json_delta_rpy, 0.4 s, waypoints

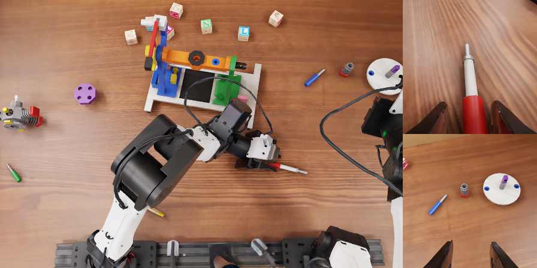R 298 -342 238, 76 -23 -61, -29 -96 0, 30. L 225 -151 14, -32 -85 -41, -94 35 0, 37. Camera 37 35 886, 30 0 -95, -1 -100 -1

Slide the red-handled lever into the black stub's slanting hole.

{"right": {"position": {"x": 0.0, "y": 0.2, "z": -0.1}, "rotation": {"roll": -0.1, "pitch": 0.0, "yaw": 0.1}}, "left": {"position": {"x": 0.1, "y": 0.9, "z": -0.8}, "rotation": {"roll": 0.1, "pitch": -0.3, "yaw": 0.4}, "grip": 0.05}}
